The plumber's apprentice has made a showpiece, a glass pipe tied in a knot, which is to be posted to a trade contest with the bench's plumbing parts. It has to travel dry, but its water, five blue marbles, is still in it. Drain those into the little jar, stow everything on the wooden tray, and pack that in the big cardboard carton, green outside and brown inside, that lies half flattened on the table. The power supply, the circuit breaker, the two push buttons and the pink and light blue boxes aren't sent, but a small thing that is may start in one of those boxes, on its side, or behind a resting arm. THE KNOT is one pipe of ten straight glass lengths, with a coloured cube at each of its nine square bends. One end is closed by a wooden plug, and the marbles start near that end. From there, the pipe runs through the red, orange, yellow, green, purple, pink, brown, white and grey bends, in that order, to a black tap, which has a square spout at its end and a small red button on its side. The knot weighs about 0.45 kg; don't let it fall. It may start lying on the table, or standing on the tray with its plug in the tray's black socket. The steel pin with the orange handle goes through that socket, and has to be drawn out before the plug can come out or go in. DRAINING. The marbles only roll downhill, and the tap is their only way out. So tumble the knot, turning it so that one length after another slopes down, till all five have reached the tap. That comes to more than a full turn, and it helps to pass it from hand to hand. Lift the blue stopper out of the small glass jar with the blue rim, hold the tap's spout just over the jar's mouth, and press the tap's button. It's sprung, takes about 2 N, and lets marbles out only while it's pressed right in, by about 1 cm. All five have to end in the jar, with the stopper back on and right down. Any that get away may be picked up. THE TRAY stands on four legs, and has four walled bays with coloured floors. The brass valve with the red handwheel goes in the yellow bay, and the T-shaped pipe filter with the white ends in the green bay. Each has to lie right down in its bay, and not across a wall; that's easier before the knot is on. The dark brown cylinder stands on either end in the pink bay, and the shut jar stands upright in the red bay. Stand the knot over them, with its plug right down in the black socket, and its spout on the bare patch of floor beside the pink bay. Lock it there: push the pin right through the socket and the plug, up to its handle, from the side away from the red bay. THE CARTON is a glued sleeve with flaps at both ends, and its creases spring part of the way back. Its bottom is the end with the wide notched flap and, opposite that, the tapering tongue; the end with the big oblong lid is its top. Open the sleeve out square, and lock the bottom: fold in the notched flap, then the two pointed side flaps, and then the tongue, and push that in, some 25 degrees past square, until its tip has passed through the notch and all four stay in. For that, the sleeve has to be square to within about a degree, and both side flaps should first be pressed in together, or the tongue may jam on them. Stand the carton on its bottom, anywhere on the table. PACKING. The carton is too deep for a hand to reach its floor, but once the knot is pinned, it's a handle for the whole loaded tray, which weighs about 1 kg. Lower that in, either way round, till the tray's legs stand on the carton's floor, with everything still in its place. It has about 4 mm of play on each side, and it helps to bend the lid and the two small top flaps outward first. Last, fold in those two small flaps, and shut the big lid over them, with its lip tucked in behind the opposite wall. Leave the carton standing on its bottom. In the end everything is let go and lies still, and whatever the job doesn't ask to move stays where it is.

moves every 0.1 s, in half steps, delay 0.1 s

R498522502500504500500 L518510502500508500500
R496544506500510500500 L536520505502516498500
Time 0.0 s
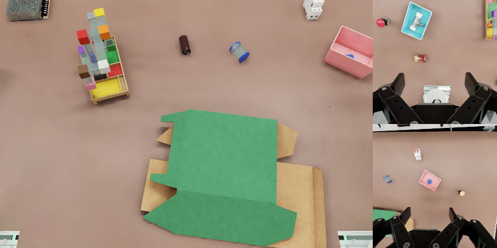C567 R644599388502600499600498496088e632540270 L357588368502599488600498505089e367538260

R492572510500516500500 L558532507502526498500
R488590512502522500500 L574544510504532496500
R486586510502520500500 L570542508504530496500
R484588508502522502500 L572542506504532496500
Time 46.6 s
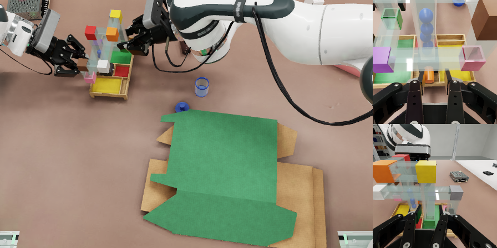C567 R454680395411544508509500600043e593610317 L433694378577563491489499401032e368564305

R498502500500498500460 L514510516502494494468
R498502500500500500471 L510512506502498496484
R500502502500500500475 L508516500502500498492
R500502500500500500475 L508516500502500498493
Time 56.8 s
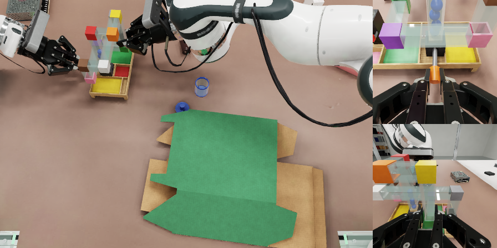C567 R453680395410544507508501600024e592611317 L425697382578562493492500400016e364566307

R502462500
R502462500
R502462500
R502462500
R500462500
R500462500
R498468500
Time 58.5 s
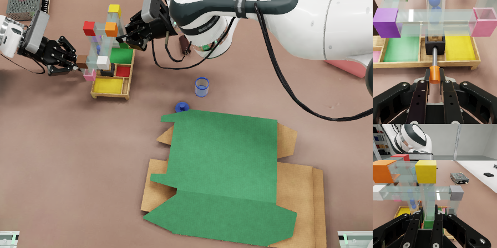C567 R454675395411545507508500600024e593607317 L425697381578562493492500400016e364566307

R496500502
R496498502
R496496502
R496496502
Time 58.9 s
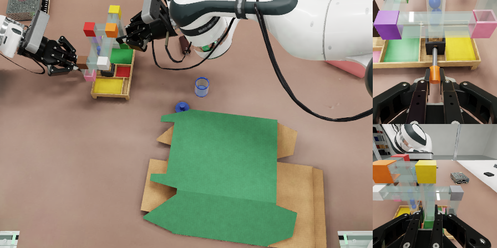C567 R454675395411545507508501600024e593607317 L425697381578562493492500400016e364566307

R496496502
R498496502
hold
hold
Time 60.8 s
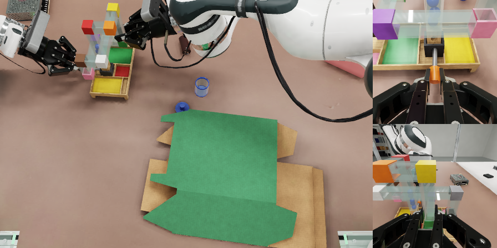C567 R453674395410543507508500600024e593607317 L426697381578562493491500400016e364566307

R502486498
R502486498
R504488498 L506500500
R504488498 L508500500
R504490498 L514500498
R504492498 L518502498
R504498498 L522502498
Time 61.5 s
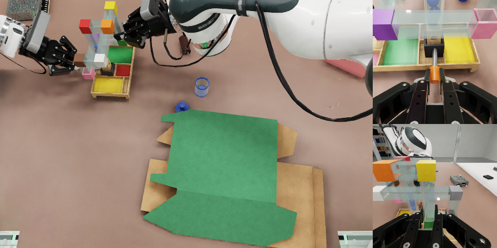C567 R453672395410543507508500600024e593607317 L427697381579561493491500400016e364566307

R506502498 L522504496
R506506498 L522504496
R506508498 L524504497
R504508498 L524502499
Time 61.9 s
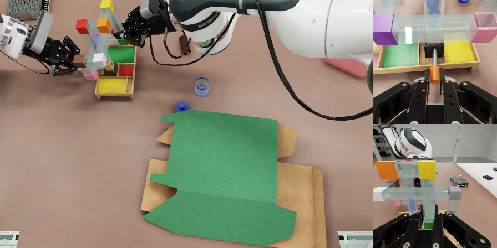C567 R453671395410543507508500600024e593606317 L430697381578562493491500400016e365566307

R504508498 L520502500
R502508498 L514502500
R502508498 L510502500
R500508500 L508502500
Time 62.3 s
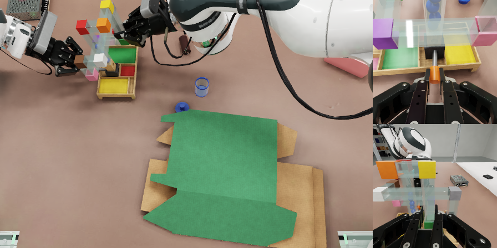C567 R453671395410544507508501600024e593605317 L431697381578562493491500400016e366566307

R500508500 L508502500
R500506500 L506502500
R500506500 L506502500
R500506500 L506502500
R500506500 L506500500
R500506500 L506500500
R500506500 L504500500
R500506500 L504500500
R500506500 L504500500
R500506500 L504500500
R500506500 L504500500
R500506500 L504500500
R502506500500500502490
R504506500500500504490 L504500498500498500490
R506504500500498508490 L502500498500496500490
R508504500500498514490 L500500496500494500490
R508502498502496518490 L498500496500492500490
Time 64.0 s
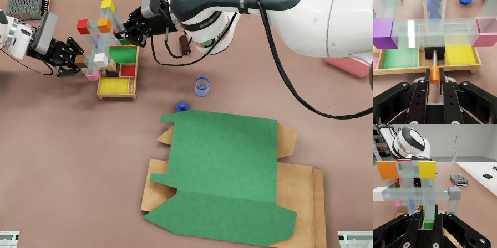C567 R454671395410543507508501600024e595606318 L432697380579562494494499400016e366566307

R506502498502496520490 L494500494502492500490
R506500498502496520490 L492500494502492500490
R504498498502496520490 L492500496504494500490
R504496498502494520490 L492500496
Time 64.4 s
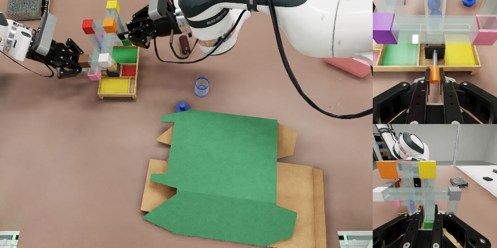C567 R456672395407537506507502600024e598609320 L432697380579561498499498400016e366565306

R504494498502494520490 L492500498
R504492498502494520490 L492500498
R502490498500496520490 L492500498
R500490498500496516490 L492500498
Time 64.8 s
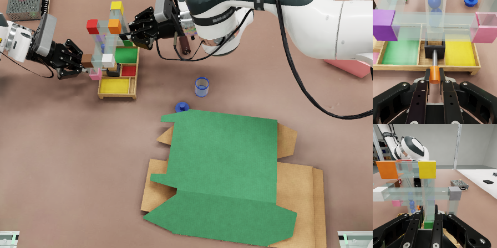C567 R457673395405531505506502600024e601612321 L432697380579562499499499400016e366564306

R498488498500496514490 L492500498
R496486498502496510490 L494500498
R496484498502496510490 L494500498
R496478500502496510490 L494498498
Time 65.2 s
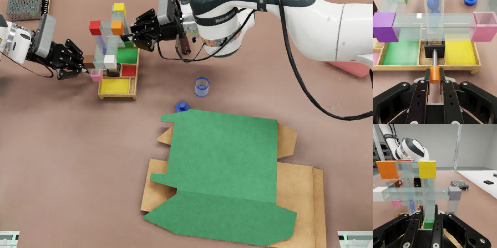C567 R457674395405530504505502600024e602614322 L432697380579561499499500400016e366564306

R496476500500498510490 L494498500
R496474502498498508490 L494498500
R496476504498500508490 L494498502
R496480504 L494498502
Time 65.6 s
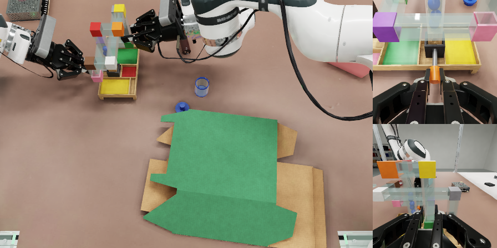C567 R457673395404527503503502600024e603615322 L432697379579561499499500400016e366564306

R496486504 L494498502
R498496504 L496498502
R500502504
R500506504
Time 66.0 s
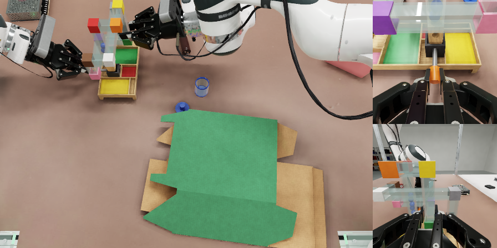C567 R457670395403525503503502600024e603615322 L431697380579561499499500400016e366564306

R500506504
R500506504
R500504502
R500504502
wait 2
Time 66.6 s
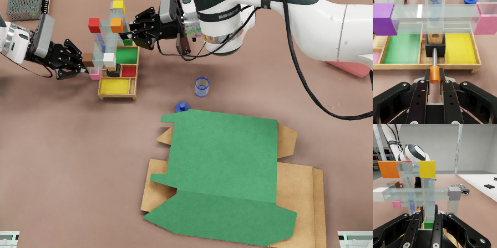C567 R457671395403525503504502600024e603615322 L431697380579561500499500400016e366564306

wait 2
R498498500 L500500498
L504500498
L508500498
L512500498
L518500498
L520500498
L522500498
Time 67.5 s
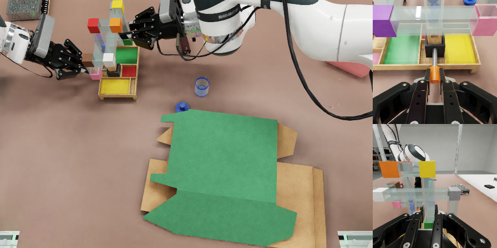C567 R457671395403525503504502600024e603615322 L431697379579561499499500400016e366564306

L520500500
L518500500
L516500502
L516500502
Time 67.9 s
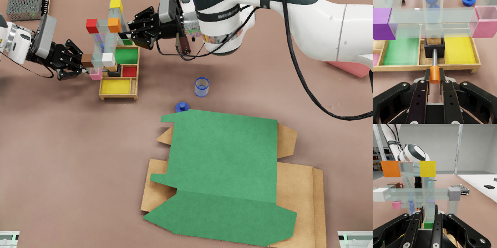C567 R456671395403525503504502600024e603615322 L432697379579561499498500400016e366564306

L516500502
R504504500 L516500502
R504504500 L514498502
R504504500 L512498502
R504504500 L508500502
R504504500 L504500502
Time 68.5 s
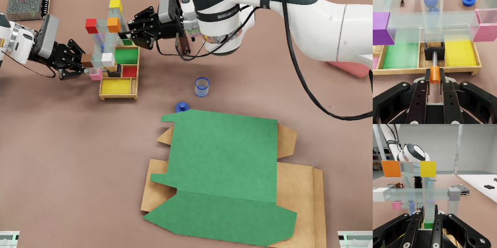C567 R456671395403525503504502600024e603615322 L434697379578562499497501400016e367564306

R504502500
R504502500
R504502500
hold
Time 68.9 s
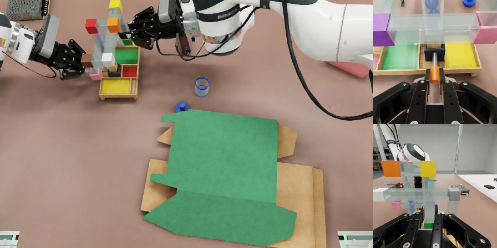C567 R456671395403525503504502600024e603615322 L434697379579562499498500400016e367564306

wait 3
R502500498 L496502500
R504500498500500504490 L492502500
R506502498500500506490 L488502502
R508502498500500510490 L484502502
R510500498502498512490 L482502502
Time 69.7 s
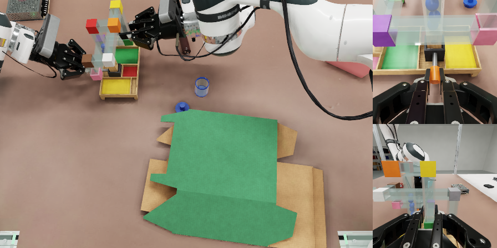C567 R457671395403526504505502600024e603615322 L434697379579562499499500400016e367564306

R508500496502498514490 L480500502
R504496496502498514490 L484502500
R498492496502498514490 L488502498
R494486494502498512490 L490502498
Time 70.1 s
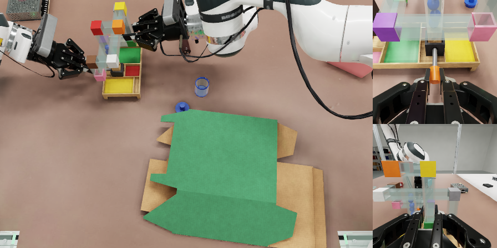C567 R459673396403525504505502600024e605616323 L433697380579561500500500400016e366564306

R492486494502498512490 L492502498
R492486494500498512490 L492504498
R492488496500498510490 L492504498
R496492498500498508490 L492504498
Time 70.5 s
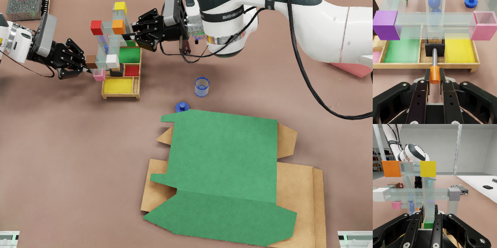C567 R458672395402522504504501600024e606617323 L432696380579561500500500400016e366564306

R498494498 L492504496
R498496498 L494504496
R498498498 L496504496
L496504496
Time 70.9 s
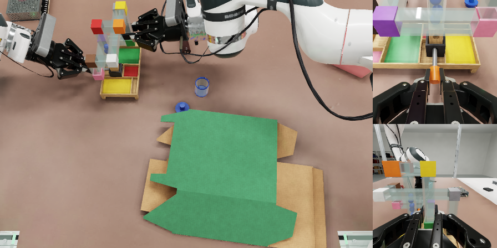C567 R458671395402519503504501600024e607619323 L432697380579561500500500400016e366564306

L498502498
hold
hold
hold
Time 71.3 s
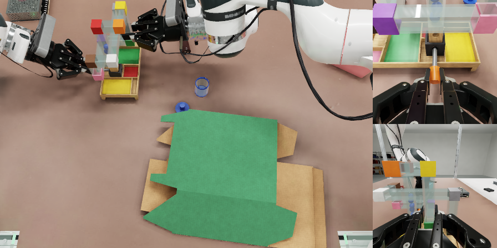C567 R458671395402519503503501600024e607619323 L431697380579561499499500400016e366564306

hold
R498508502 L500500498
R498512502
R498520502
R498528502
R496532502 L502500498
R496534502 L504500498
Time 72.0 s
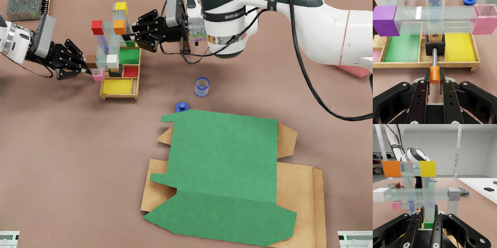C567 R459673395402519503503502600024e607620323 L431697379579561499499500400016e366564306

R494528502 L506500498
R494526502e478502494 L506500500
R494524502e478498494 L506500500
R494522504 L504500500
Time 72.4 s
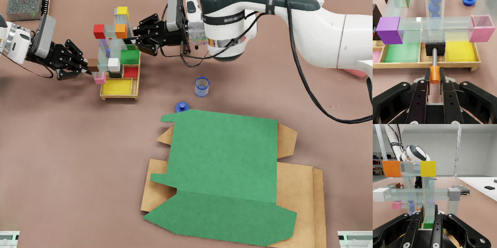C567 R458677395402518503503502600024e606621323 L432697379579561499498500400016e366564306

R496518504
R496508504
R496506504
R498506504
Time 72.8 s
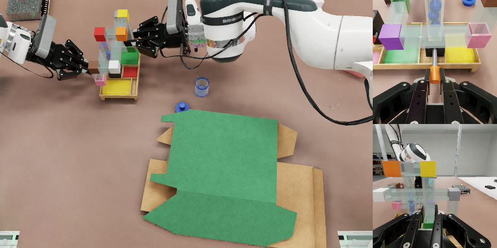C567 R458678395402518503503502600024e604622323 L432697379579561499498500400016e366564306

R498506504
R498506504
R498506502
R498506502
R498506502
R498506502
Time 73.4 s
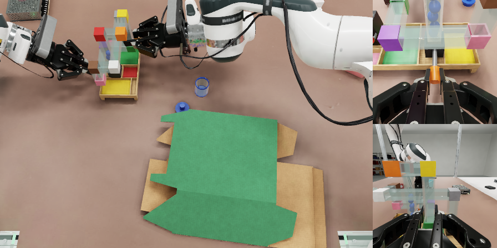C567 R458678395402518503503502600024e604622322 L432697379579561499498500400016e366564306

R500506502
R500506502
R500506502
R502506502
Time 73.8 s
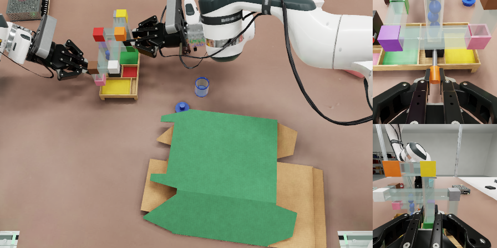C567 R458678395402519502503501600024e603621322 L432697379579561499498500400016e366564306

R502506502
R502506502
R502506502500502498514
R502506502500502498512
R502506502498502498512
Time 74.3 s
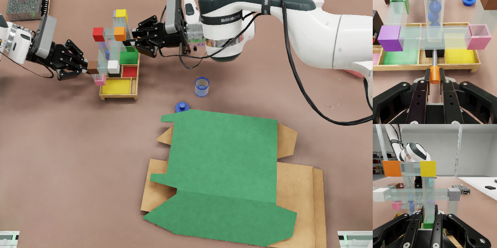C567 R458678395402519503503501600028e603621322 L432697379579561499499500400016e366564306

R502506500498500498508
R500502494
R502500494
R502498494
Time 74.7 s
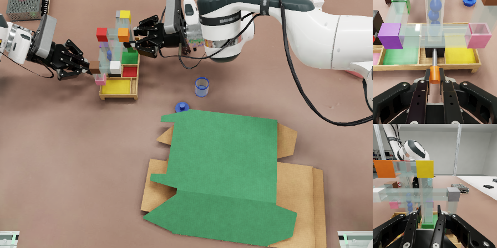C567 R458679396402520504504500600037e603621322 L432697379579561499499500400016e366564306

R502498494
R502498494
R502498494
R502498496
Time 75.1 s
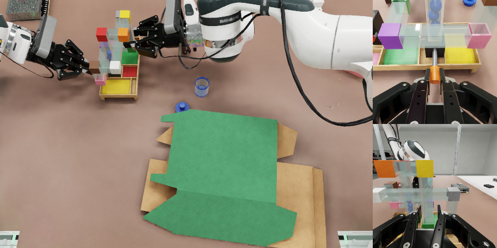C567 R457679395402520504504502600037e603621322 L432697379579561499499500400016e366564306

R502498498500498494500
R500498498500498486500
R496496498502496478500
R490494494503494470500
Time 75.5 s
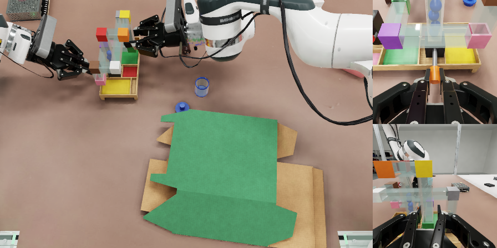C567 R458679396403524503504503600037e602618322 L432697379579561499499500400016e366564306

R486492492505494466500
R486490492505494466500
R486490496505494470500
R488492496505496474500
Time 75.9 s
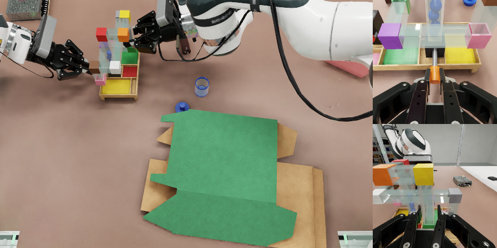C567 R457677395408539500501502600037e597611319 L432697379579561499499500400016e366564306

R490498498504496484500
R492502498504498492500
R492504498
R492504498
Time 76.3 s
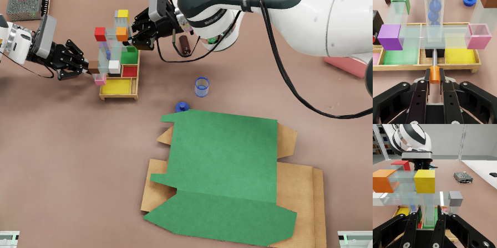C567 R457677395411545500501501600037e594607318 L432697379579561499499500400016e366564306

R492504496
R492504496
R492504496
R492504498
R492504498
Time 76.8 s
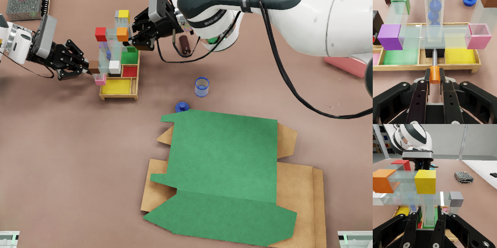C567 R457677395411546500500500600037e594607317 L432697379579561499499500400016e366564306

R494502500
R496502502
R498502504
R498500504
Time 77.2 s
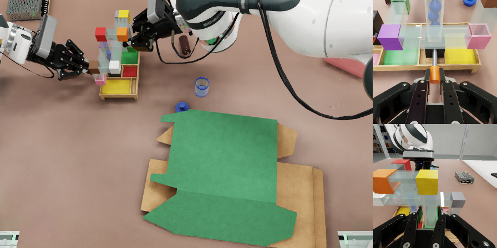C567 R456677394411546500500500600037e593608317 L432697379579561499499500400016e366564306

hold
hold
L496500502
L496500502
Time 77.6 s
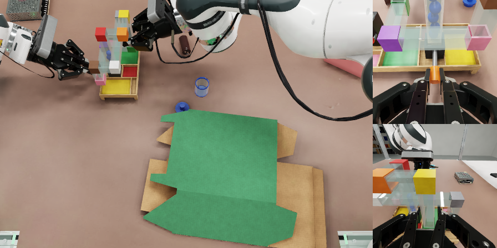C567 R456677395411545500500500600036e593608317 L433697379579561499499500400016e366564306

L496500502
hold
R500500498500500500463 L494500502
R500500498500500500463 L492500502
R500500498500500500463 L492500500
R502500500500500500476 L494500500
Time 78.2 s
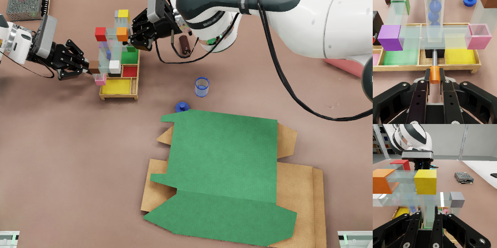C567 R456677395411545500500500600024e593608317 L432697379579561499499500400016e366564306

R502500500500500500475 L494500500
R502500500500500500475 L496498500
L496498500
L496498500
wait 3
R502496498
R502492500
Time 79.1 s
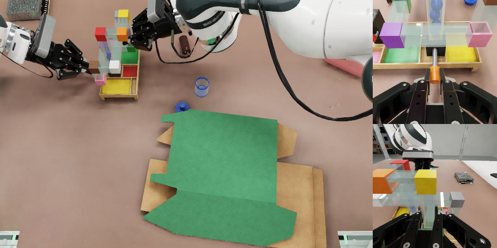C567 R456677395411545500500500600024e593608317 L431697380579562500499500400016e366564306

R500486498 L502498496
R500480498 L504498496
R500474498 L502498496
R500468498 L502500498
R500464498
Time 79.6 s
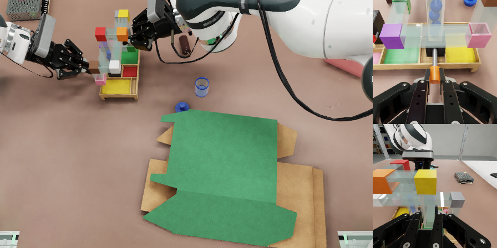C567 R456677395411545500500500600024e593608317 L432697379579561499499500400016e366564306

R500458498
R500452498
R500448498
R500450496
